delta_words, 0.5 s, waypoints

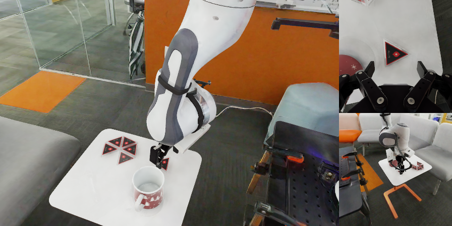R 23 599 506, 1 100 -2, 64 1 77, 88. Camera 632, 3 61 79, 100 -5 0

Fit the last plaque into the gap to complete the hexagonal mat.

R left 8 down 21 away 10 tipaway 1 tipleft 1 open 1
